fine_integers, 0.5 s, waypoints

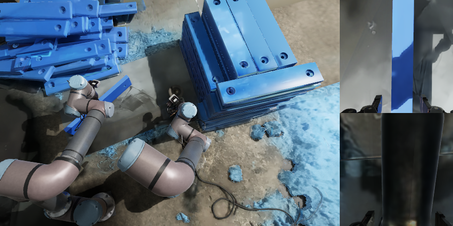R 422 -396 37, 37 -1 -93, 3 100 0, 88. L 582 78 80, 0 0 -100, 88 48 0, 59. Camera 58 -217 1265, 27 -8 -96, -30 -95 0
42214,-39591,3718,419,27586,-13,8759,58160,7772,7996,16051,26961,26,5870

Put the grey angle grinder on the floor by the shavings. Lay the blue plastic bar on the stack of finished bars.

42366,-39536,3474,324,27583,2,4721,58138,7782,7987,16060,26975,24,1823
